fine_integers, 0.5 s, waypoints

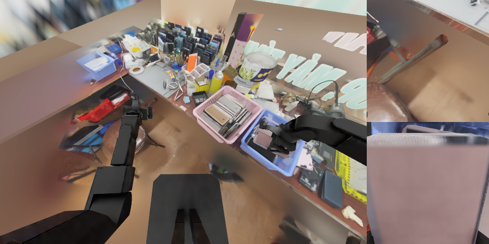R 379 -387 152, -1 -1 -100, 82 -57 -1, 67. L 606 270 131, 84 9 -54, 3 -99 -11, 99. Base. Camera 218 24 639, 50 0 -87, -1 -100 0
37915,-38701,15214,-27822,-14577,251,6677,60626,26954,13108,-26564,377,-14495,9926,0,0,0

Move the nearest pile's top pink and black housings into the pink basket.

53697,-34285,16650,-28897,-12780,-166,5500,60633,26954,13114,-26559,377,-14505,9926,-20,11,-4
